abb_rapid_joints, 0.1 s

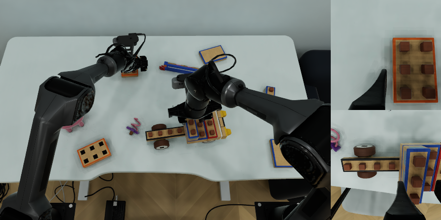R joints 38 110 -71 0 53 29, 277 -79 149, -2 0 -100, 15 -99 -1, 45. L joints -21 148 -106 30 28 -51, 546 136 30, 50 3 -86, 7 -100 0, 85. Camera -3 6 854, 40 -1 -92, 0 -100 1
T_ROB_R: MoveAbsJ [38.3,110.5,-70.7,0.2,53.2,29.5], vmax, fine, tool0;
T_ROB_R: g_MoveTo 44.8;
T_ROB_L: MoveAbsJ [-21.4,148.5,-106.5,29.9,28.2,-50.9], vmax, fine, tool0;
T_ROB_L: g_MoveTo 85.2;

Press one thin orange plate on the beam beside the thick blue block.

T_ROB_R: g_MoveTo 45.5;
T_ROB_L: MoveAbsJ [-21.1,150.7,-109.5,28.9,29.0,-49.5], vmax, fine, tool0;
T_ROB_L: g_MoveTo 85.7;
